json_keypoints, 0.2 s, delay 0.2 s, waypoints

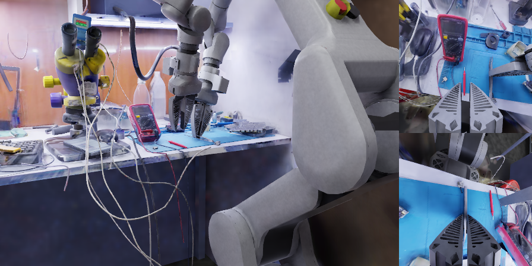R 440 -26 21, -17 32 -93, -11 93 34, 7. L 374 74 71, 27 1 -96, 23 -97 5, 25. Camera -643 540 288, 86 -46 -21, -47 -88 1
{"right": {"points": [460.7, -64.5, 132.9, 441.7, -39.0, 16.4, 438.5, -13.3, 25.8]}, "left": {"points": [342.5, 72.7, 186.7, 379.5, 51.8, 72.2, 369.3, 95.5, 69.7]}}

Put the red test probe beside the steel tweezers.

{"right": {"points": [463.7, -63.8, 132.5, 445.6, -35.6, 16.7, 442.9, -14.0, 24.7]}, "left": {"points": [342.6, 72.9, 186.2, 379.4, 52.2, 71.6, 369.0, 96.2, 69.2]}}
